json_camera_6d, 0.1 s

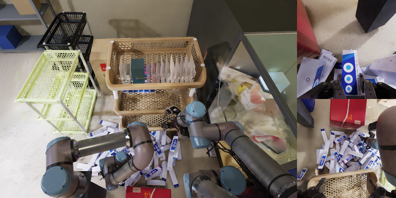R 133 179 976, -25 44 86, -97 -13 -21, 88. L -222 625 1393, -9 71 69, -89 -37 26, 40. Camera 1028, -1 -56 -83
{"right": {"position": [0.133, 0.179, 0.976], "rotation": [-0.019, 0.888, -0.460, -0.969, -0.130, -0.209], "gripper": 0.088}, "left": {"position": [-0.222, 0.625, 1.393], "rotation": [-0.436, 0.596, -0.674, -0.895, -0.366, 0.256], "gripper": 0.040}}

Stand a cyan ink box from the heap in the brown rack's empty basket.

{"right": {"position": [0.132, 0.179, 0.976], "rotation": [-0.019, 0.887, -0.461, -0.969, -0.129, -0.209], "gripper": 0.088}, "left": {"position": [-0.221, 0.618, 1.376], "rotation": [-0.437, 0.596, -0.674, -0.895, -0.365, 0.257], "gripper": 0.000}}
